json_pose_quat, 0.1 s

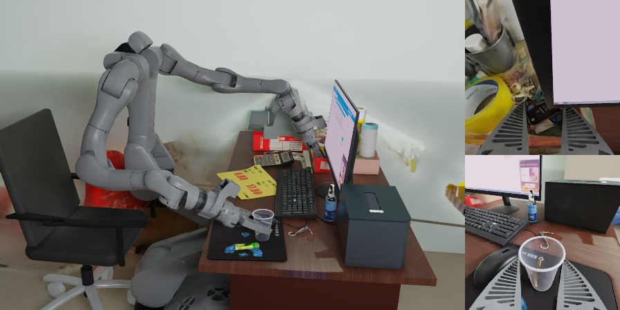R 489 -355 52, 78 38 -50, 43 -90 -1, 76. L 735 332 34, 51 11 -85, 2 -99 -11, 67. Camera 548 -1760 810, -11 93 -34, 99 11 0
{"right": {"position": [0.489, -0.355, 0.052], "rotation": [0.115, -0.845, -0.187, -0.488], "gripper": 0.076}, "left": {"position": [0.735, 0.332, 0.034], "rotation": [0.056, -0.962, 0.004, -0.265], "gripper": 0.067}}

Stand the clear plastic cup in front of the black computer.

{"right": {"position": [0.490, -0.357, 0.052], "rotation": [0.111, -0.845, -0.190, -0.487], "gripper": 0.079}, "left": {"rotation": [0.056, -0.963, 0.004, -0.265], "gripper": 0.062}}
